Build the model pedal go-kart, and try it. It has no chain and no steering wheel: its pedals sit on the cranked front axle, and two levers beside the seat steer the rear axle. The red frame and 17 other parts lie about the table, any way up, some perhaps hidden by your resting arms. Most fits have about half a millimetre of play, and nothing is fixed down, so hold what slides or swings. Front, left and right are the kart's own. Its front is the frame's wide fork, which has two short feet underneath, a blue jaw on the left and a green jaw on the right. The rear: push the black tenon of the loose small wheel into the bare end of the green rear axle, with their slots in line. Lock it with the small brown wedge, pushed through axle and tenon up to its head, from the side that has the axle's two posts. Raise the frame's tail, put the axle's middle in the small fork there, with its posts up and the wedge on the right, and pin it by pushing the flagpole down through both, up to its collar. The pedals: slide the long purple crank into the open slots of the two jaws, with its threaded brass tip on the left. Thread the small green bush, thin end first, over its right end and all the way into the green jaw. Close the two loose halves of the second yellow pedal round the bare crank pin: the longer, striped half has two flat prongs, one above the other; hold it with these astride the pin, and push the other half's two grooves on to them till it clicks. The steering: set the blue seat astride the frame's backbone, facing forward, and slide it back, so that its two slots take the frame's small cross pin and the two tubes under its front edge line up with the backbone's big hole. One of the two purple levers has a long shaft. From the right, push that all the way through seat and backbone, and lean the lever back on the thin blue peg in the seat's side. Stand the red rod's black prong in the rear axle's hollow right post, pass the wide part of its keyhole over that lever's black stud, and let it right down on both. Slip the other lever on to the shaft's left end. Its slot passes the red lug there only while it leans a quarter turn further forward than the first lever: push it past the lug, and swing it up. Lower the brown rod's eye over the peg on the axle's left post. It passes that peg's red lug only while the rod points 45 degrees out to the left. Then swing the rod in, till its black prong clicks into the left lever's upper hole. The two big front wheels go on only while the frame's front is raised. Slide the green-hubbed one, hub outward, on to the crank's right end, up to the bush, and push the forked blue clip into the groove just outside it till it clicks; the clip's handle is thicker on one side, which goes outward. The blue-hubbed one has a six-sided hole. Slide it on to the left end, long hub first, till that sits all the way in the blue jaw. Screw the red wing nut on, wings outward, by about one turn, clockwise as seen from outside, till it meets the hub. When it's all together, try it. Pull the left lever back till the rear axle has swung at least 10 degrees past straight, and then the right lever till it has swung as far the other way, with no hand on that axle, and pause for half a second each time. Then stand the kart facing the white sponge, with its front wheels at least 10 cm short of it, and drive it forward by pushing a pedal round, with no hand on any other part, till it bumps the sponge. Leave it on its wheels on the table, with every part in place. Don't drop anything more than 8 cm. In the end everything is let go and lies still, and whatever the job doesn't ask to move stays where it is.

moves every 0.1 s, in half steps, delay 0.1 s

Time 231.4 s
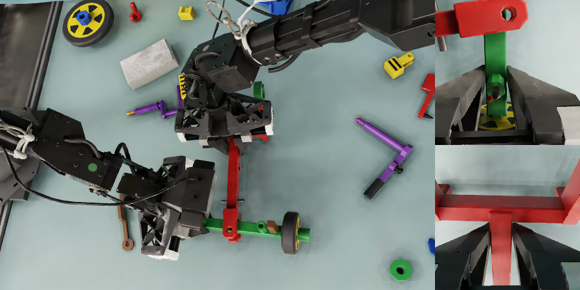C563 R463672319498598482600502497015 L450670288533593487483492402015

R502500520 L489500485500506500490
R502500520 L491496487
R502500518 L491494487
R501500514 L493492489
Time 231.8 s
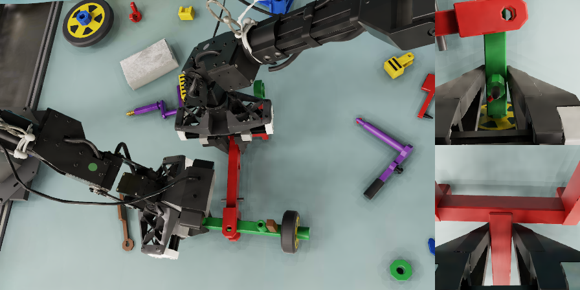C563 R464672320498598482600502496015 L450670289533594487483492402015

R501500512 L491492487500506500490
R501500512 L493494489500506500490
R501500508 L493496489500506498490
R501500506 L493496489500506498490
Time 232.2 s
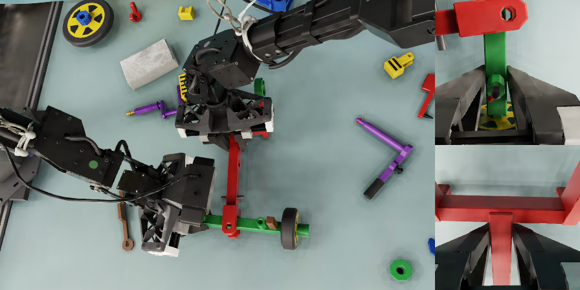C563 R464672321497598483600502495015 L450670290532594487484492402015

R500500504 L493498489500506498490
L495496492500506498490
L494496495500506500490
L493496493
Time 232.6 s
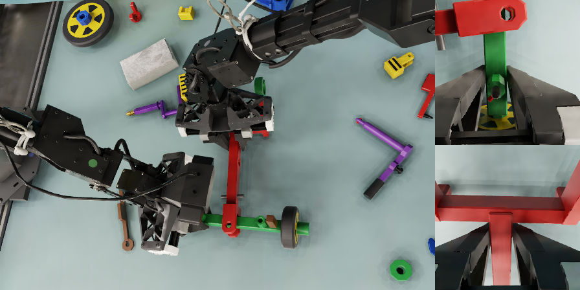C563 R464672322497598483600502495015 L450670290533593487483492402015

L493496491
L493496489
L493496489
L493496489
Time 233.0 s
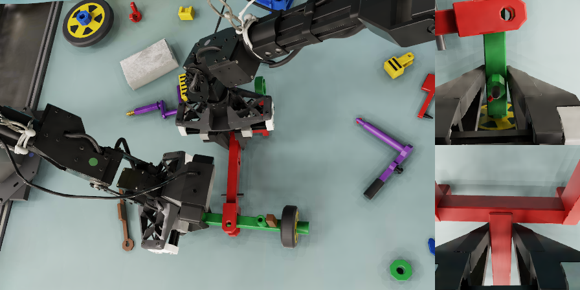C563 R464672322497598483600502495015 L450670290533594487483492402015

L495496490
L495496490
L495496490
L495496490
L495496490
L495496490
L497496490
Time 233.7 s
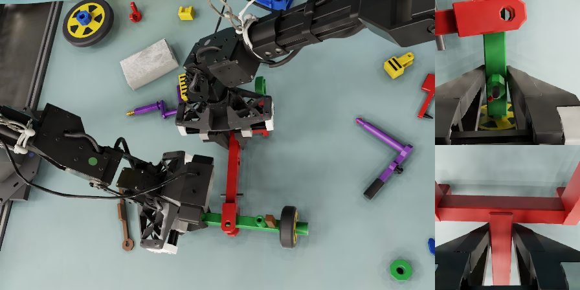C563 R464672322497598483600502494015 L449670291532594487482493402015

L499496490
L499496490
L499496490
L497498488
L497500484504502500490
L496502482
L496504480506502499490
L501504486
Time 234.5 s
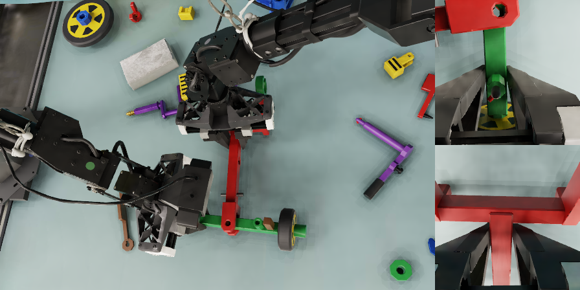C563 R464672322497599483600502494015 L449670290532594489482495402015

L501504488
L503502490
L503502492
L503502490
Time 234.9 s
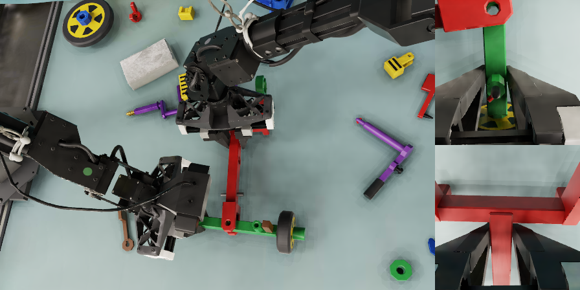C563 R464672322497599483600502494015 L448670289532594490481496402015

L505502492
L505502492
L503504492
L503504492
L503504492
L505502492
L503504492
L503504492
L503504494
L505502494
L506504496
L508504497
L508504499
L506506501
L506506501
L506506503
L506506501
L506506501
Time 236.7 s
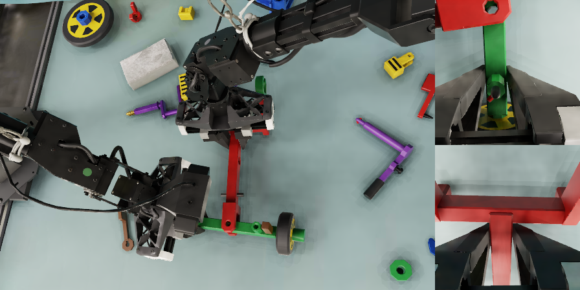C563 R464672322497599483600502495015 L448670289532594490481496402015

L506506501
L506506501
L506506501
L506506501
L506506501
L506506501
L504506502
L504506502
L504506502
L506506501
L508508503
L508510503
L508510505
L506510505
L507510507
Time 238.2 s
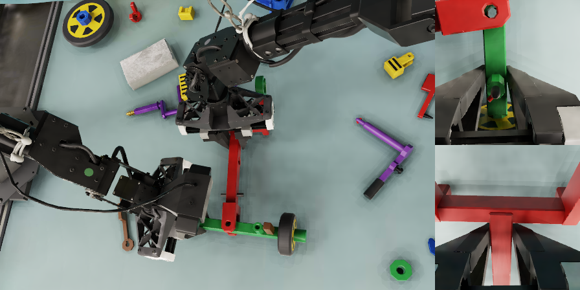C563 R464672322497599483600502495015 L449670289533594489481496402015

L506510505
L506510505
L504510506
L504510506
L504510506
L504510506
L504510506
L504510506
L504510506
L504510506
L504510506
L505512508504498500490
L505514508
L503514510
L503514510
L503516510
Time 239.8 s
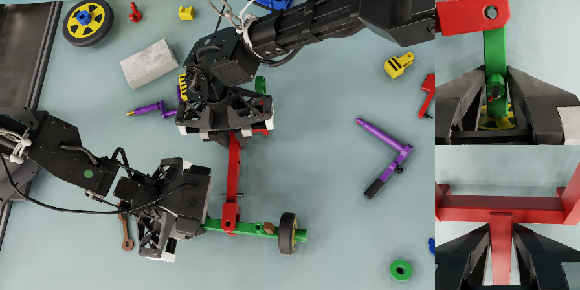C563 R464672322497599483600502495015 L449670289533594490481496402015

L503516510
L503514510
L503514510
L503512510
L503514510
L503516510
L503514510
L503514510
L503514510
L503514510
L503514510
L503514510
L503514510
L503514510
L501516512
L499518514504500502490
L501518514
L501518514
L499518514
L499518514
L499518514
L499518514
L499518514
L499518514
L499518514
L499518514
L499518514
L499518514
L499518514
L497520516
L496522520
L498522520
L498520518
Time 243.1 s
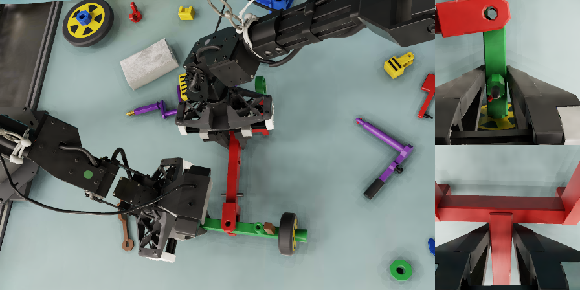C563 R464672322497599483600502495015 L449670288534594490481497402015

L498522520504498504490
L498522520504498504490
L498520518
L498522518
L498520518
L498520518
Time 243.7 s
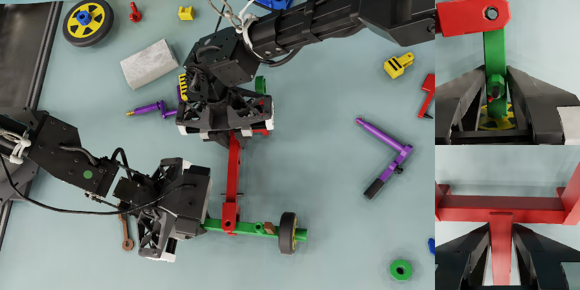C563 R464672322497599483600502495015 L449670289534594490481497402015

L498522518504500504490
L498522518504500504490
L498522518504500504490
L498522518504500504490
L498520518
L498522518504500504490
L498522518504500504514
L498522518504500504512
L494514519504498504508
L489504517504498506500
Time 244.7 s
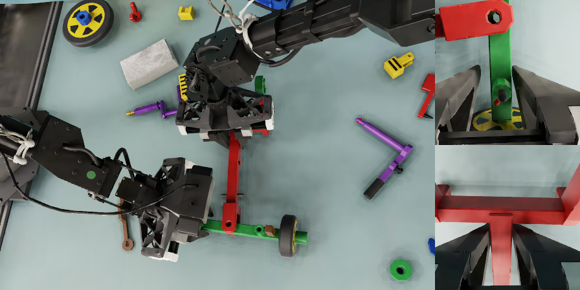C563 R464672322497599483600502495015 L450671289535593491481497402026

L487498515
L487494513
L485484511
L485472511
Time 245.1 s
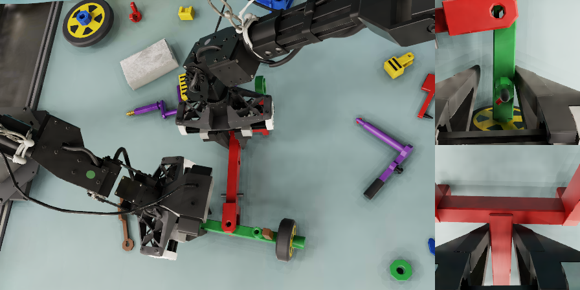C563 R464672322497599483600502495015 L449671290532594492481498402026

L485462509
L489456507
L492464505
L496478502
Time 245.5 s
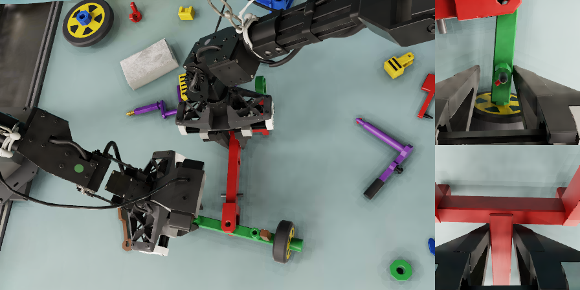C563 R464672322497599483600502495016 L446667291531595493482499402026

L498486502
L498486502
L498488502
L500488502
L500488502
L500488502
L500488500
L500488500
L498490500
